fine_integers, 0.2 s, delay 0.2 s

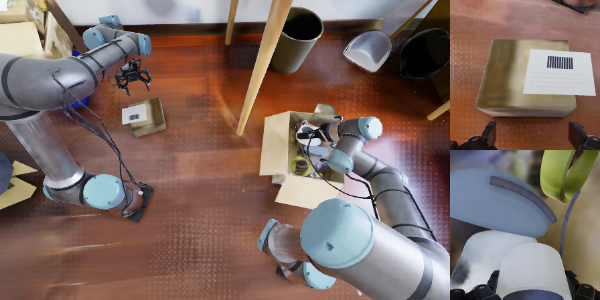R 515 -276 143, 27 36 -90, -56 81 16, 76. L 475 531 108, -38 -30 -87, -63 78 0, 88. Camera -18 -20 976, 37 7 -92, 32 -95 6
51457,-27613,14289,-7669,26362,3861,7635,47528,53132,10832,8794,-25042,2260,8759

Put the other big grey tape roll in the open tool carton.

51269,-27639,10545,-7646,26391,3870,3680,47538,53158,10821,8803,-25038,2279,8754
